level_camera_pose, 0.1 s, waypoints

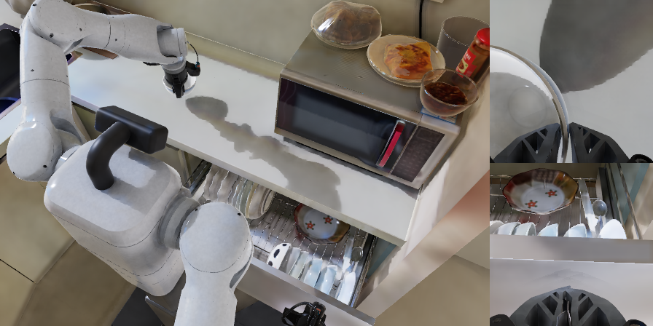R 196 1046 259, 35 67 66, 88 0 -47, 0. L -227 874 940, -4 97 25, 15 25 -96, 5. Camera 951, 0 81 59, 100 0 0
R549762315535567566588500453000 L443718485496597525515525404005

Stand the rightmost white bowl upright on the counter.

R549761315534568565588500453000 L443723485497597526513526404000
